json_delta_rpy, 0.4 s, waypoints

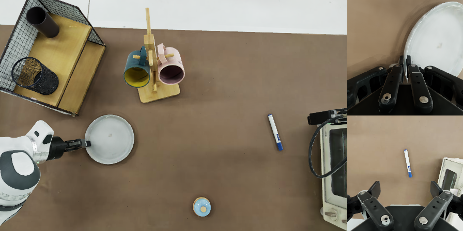R 556 -364 304, 2 3 -100, 8 -100 -3, 88. L 481 344 16, 11 -49 -87, 20 -84 50, 7. Camera 483 30 864, 13 -1 -99, 2 -100 1

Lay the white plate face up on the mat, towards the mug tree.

{"left": {"position": {"x": 3.1, "y": -2.3, "z": -0.2}, "rotation": {"roll": -0.2, "pitch": -0.5, "yaw": -0.5}, "grip": 0.01}}
